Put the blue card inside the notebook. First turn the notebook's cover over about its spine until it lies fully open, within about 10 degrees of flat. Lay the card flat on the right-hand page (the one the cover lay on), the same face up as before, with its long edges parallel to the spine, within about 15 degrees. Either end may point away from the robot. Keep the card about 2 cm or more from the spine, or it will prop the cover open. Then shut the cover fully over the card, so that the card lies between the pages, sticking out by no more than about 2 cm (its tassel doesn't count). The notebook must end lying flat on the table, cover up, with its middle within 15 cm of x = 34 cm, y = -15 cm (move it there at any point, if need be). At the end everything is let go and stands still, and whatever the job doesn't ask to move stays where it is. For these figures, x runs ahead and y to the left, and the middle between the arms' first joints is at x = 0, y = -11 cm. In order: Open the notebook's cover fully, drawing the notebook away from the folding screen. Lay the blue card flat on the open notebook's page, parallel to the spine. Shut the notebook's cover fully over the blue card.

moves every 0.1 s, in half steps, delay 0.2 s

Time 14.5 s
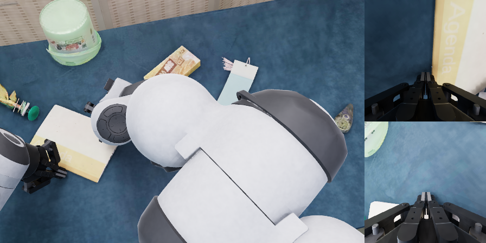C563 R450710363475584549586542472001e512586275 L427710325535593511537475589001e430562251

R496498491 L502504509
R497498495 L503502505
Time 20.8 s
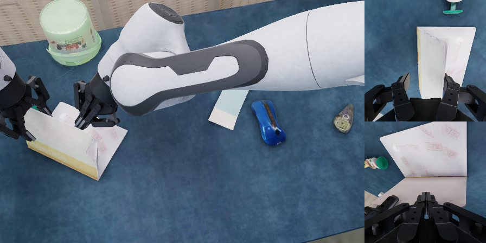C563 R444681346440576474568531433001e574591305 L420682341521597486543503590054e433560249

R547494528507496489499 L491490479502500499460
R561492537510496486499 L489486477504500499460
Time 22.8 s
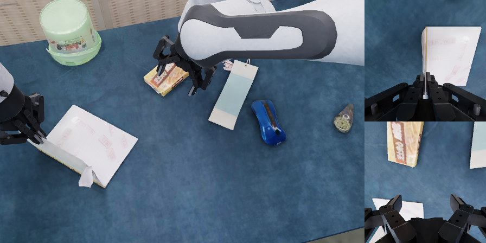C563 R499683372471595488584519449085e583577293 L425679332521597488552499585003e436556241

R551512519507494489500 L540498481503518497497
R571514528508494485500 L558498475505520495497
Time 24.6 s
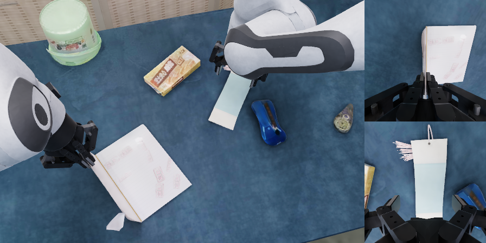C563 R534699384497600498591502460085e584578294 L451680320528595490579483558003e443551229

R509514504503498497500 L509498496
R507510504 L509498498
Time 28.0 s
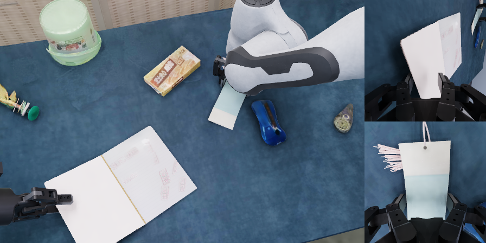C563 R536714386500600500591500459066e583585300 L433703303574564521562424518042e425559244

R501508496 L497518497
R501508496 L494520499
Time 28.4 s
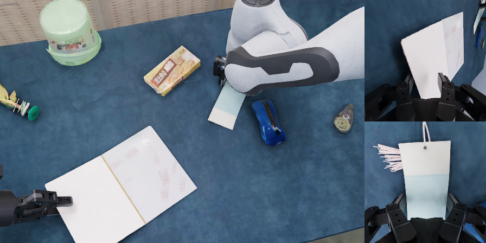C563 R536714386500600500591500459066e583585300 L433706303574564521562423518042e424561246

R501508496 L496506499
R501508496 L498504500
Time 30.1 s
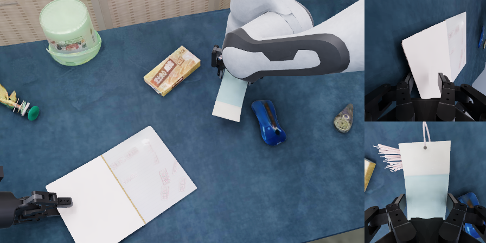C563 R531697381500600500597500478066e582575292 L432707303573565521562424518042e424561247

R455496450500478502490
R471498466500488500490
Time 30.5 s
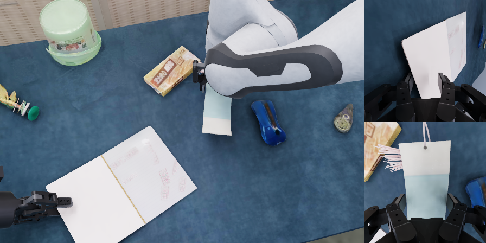C563 R521695371499600499600500492066e579571289 L432707303573565521562424518042e424561247

R446500444500476500490
R466498463500486500490
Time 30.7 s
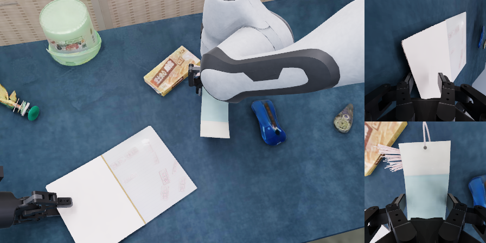C563 R517694368500600499600500498066e578570288 L432707303573565521562424518042e424561247

R473496469500488500490
R466500463500482502490
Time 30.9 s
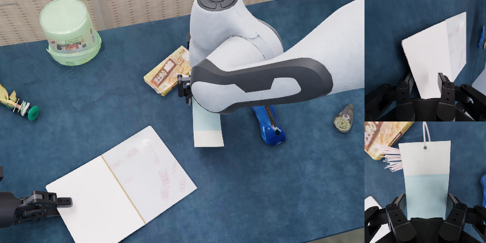C563 R512694363500600500600500505066e577569287 L432707303573565521562424518042e424561247

R446500444500476502490
R464498462500486500490
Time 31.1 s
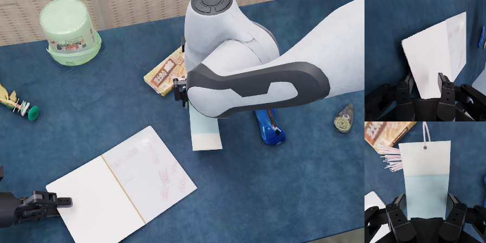C563 R509694360499600499599501511066e575568286 L432707303573565521562424518042e424561247

R472496471500488498490
R466500463500482500490
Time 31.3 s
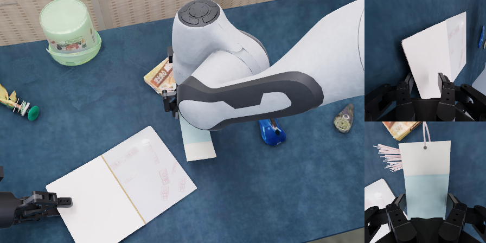C563 R503694355499600499598501518066e574567286 L432707303573565521562424518042e424561247

R446502444500476500490
R464498462500486500490
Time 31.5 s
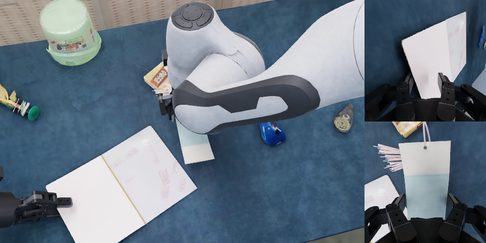C563 R500694352500600499597501524066e572567285 L432707303573565521562424518042e424561247

R474498471500488500490
R468502463500482500490
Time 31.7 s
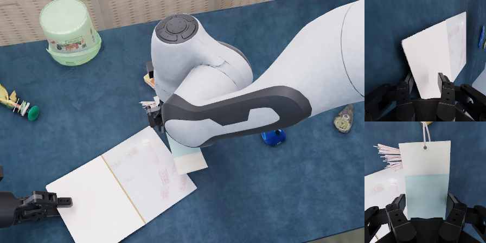C563 R494694347500600500595500530066e571567285 L432707303573565521562424518042e424561247

R446504444500478500490
R464500462500486500490
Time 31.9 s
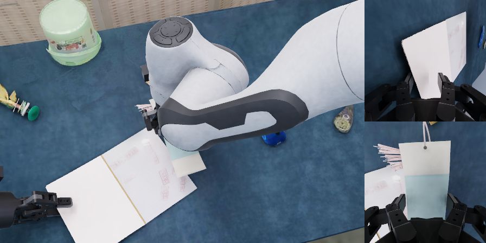C563 R492694344499600499593501536066e569566285 L432707303573565521562424518042e424561247

R474510473500486500490
R471522468500482500490
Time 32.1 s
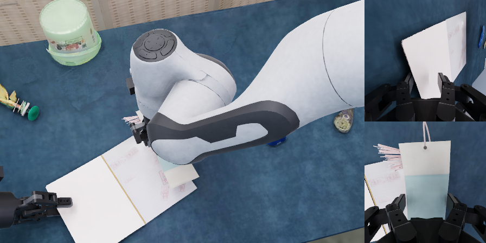C563 R486695339500600500591501542066e568566285 L432707303573565521562424518042e424561247

R456528454500480500490
R470536470500484498490
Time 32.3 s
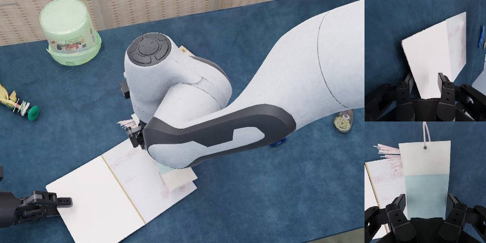C563 R484696336499600499588501548066e566567286 L432707303573565521562424518042e424561247

R491540494500486500490
R496546499500488502490
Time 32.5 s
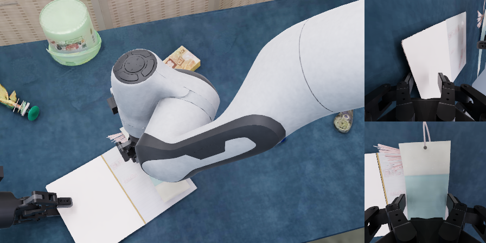C563 R479699332500600500584500554066e564569288 L432707303573565521562424518042e424561247

R497538497500494502490
R498524500
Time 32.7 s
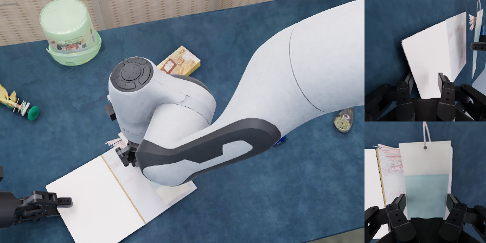C563 R479705332499600499582501557066e563571290 L432707303573565521562424518042e424561247

R498518501
R500520502
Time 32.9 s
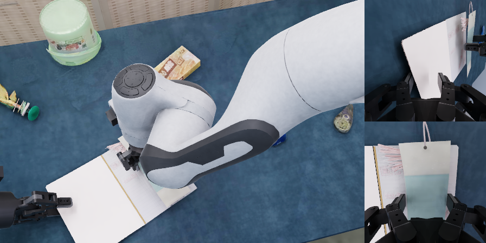C563 R479707332500600499582501558066e562573292 L432707303573565521562424518042e424561247

R502512500
R500510500
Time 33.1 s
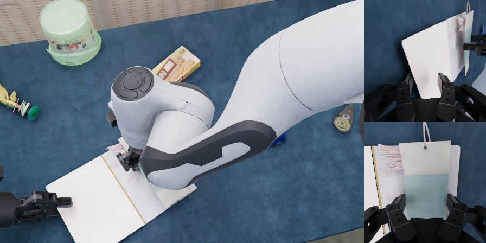C563 R479709332500600499582501558066e562574293 L432707303573565521562424518042e424561247

R498510500
R500512500
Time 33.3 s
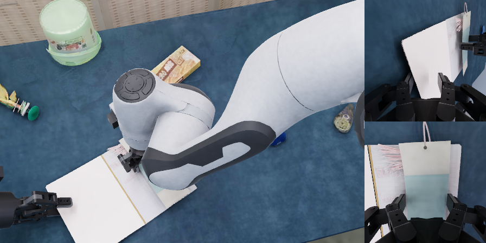C563 R479710332500600499582501558066e562575293 L432707303573565521562424518042e424561247

R500510500
R502506500
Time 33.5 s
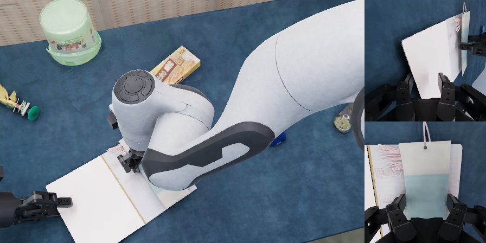C563 R479711332500600499582501558066e561575294 L432707303573565521562424518042e424561247

R500506500
R498506500
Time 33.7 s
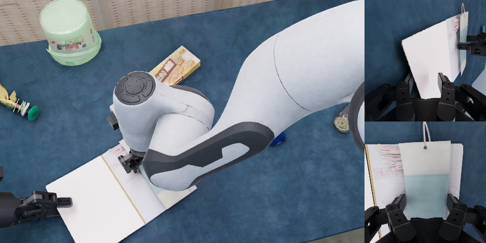C563 R479712332500600499582501558066e561576294 L432707303573565521562424518042e424561247

R500504500500500500519
R500500500500500500519
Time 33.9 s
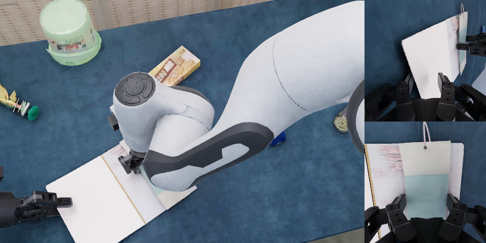C563 R479713332500600499582501558066e561576294 L432707303573565521562424518042e424561247

R500500500500500500519
R500500500500500500512
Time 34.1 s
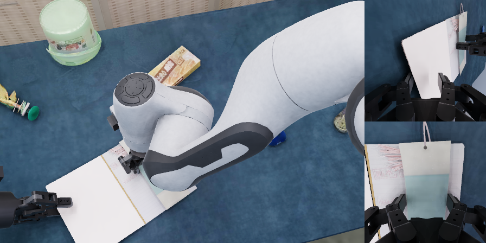C563 R479713332500600499582501558073e561576295 L432707303573565521562424518042e424561247

hold
hold
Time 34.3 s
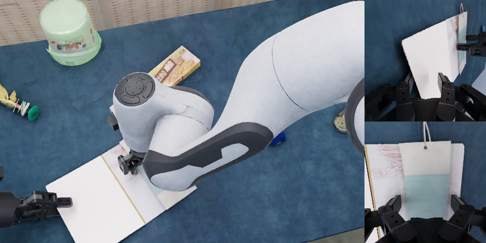C563 R479713332500600499582501558085e561576295 L432707303573565521562424518042e424561247

hold
hold
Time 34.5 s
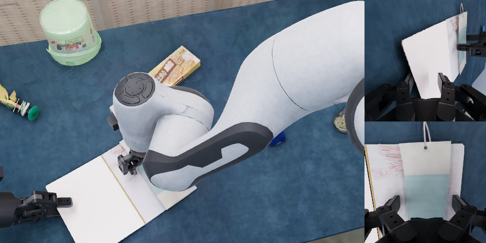C563 R479713332500600499582501558085e561576294 L432707303573565521562424518042e424561247

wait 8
R500470498
R500440498
R504446499
R519454507
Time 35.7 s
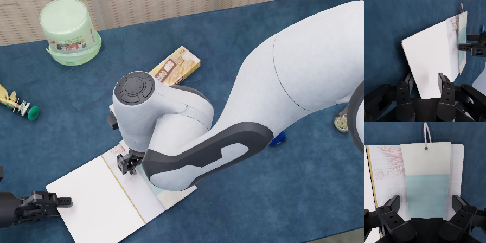C563 R478708332499600500582501558085e561573292 L432707303573565521562424518042e424561247

R530458513
R536444521
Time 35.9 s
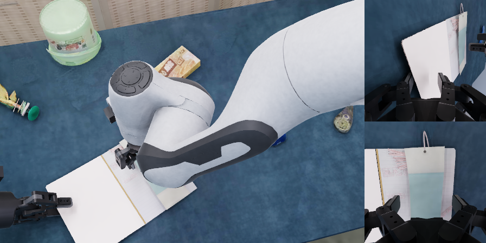C563 R479704332500600500582500558085e563570289 L432707303573565521562424518042e424561247

R545454525 L501486502
R550478524 L505472503
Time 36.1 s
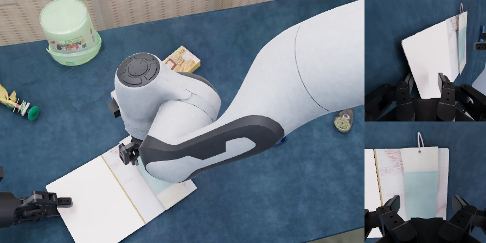C563 R484697336499600500582500557085e565568286 L432707303573565521562424518042e424561247

R559486535 L507462504
R563486538 L511464505495498505500
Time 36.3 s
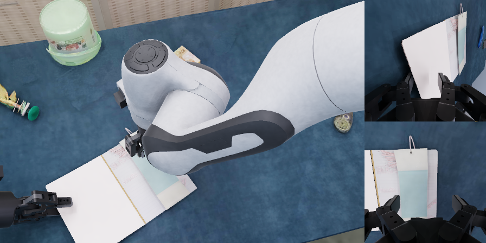C563 R488695338500600500582500558085e568566284 L433705304574564521562424518042e425560246

R558488533 L513470505491496510500
R556490532 L516470510488496514500
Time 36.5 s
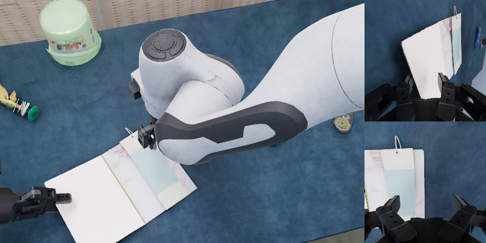C563 R495694343499600500582501557085e571565283 L434701304573565520562424519042e427558243

R559490537 L520466511486496515500
R559490537 L520466511484496517500
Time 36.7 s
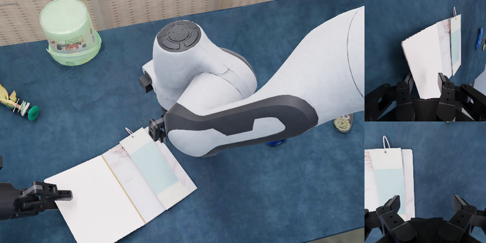C563 R500693346500600500582500557085e573564281 L435698305570569519566428523042e430556239

R557490536 L519466513485494519500
R559492537 L525468514485494519500
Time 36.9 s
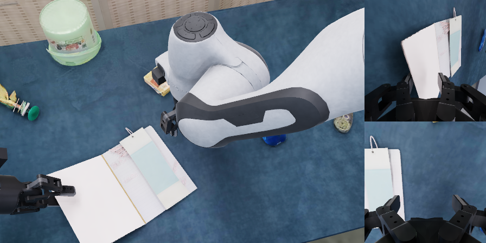C563 R507692351500600500582501557085e575564281 L437694307565574515569433528042e433554235

R561492537 L525470514483494520500
R559492537 L527472517483494520500
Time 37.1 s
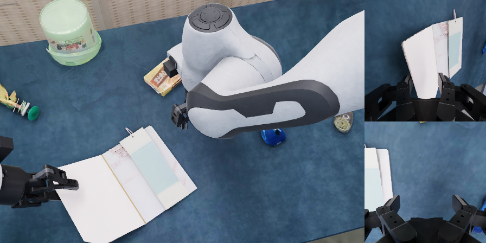C563 R513692354500600500582500558085e578564280 L439691308560579513573440533042e436552231

R557492536 L526474521483492520500
R557492538 L528476519483492519500
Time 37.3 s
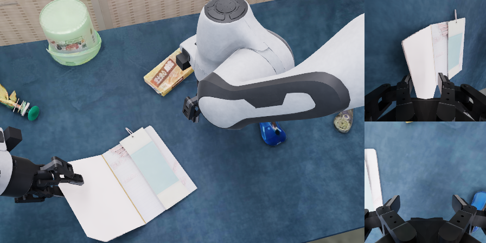C563 R519691358500600500582500557085e580564280 L442688310554584509576448538042e439551228

R557492538 L528478521483494520500
R557492538 L529478524483494520500
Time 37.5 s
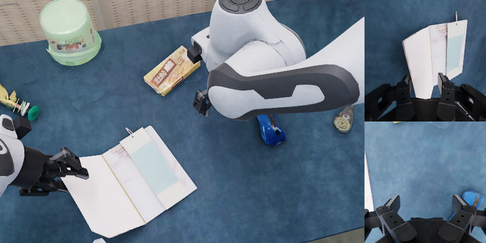C563 R525690362500600500582500557085e582565280 L445686312548588505578455544042e441551226

R557494536 L529482524483494520500
R557494538 L530484522483494519500
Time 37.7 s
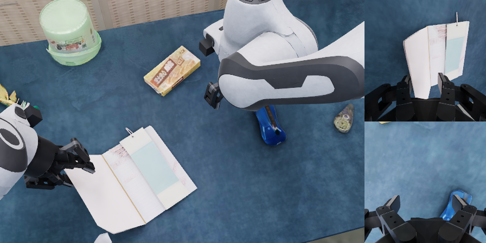C563 R531690367500600500582500557085e584565280 L448683315541591500580464548042e442550226

R557494538 L526490521483494519500
R557492538 L522494520483494520500
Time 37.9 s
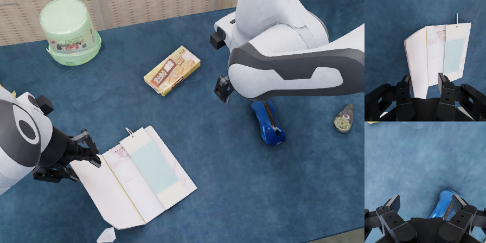C563 R537689371500600500582500557085e586566281 L452682317535594495581472552042e443551227

R557492536 L520496517483492520500
R557492538 L526498519485492519500
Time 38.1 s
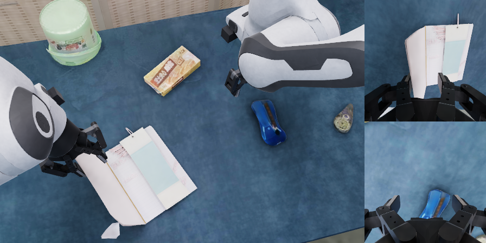C563 R543689375500600500582500557085e588567281 L454681319528595490581481555042e444551229

R557492538 L528500519485492519500
R557492538 L528502519485490521500
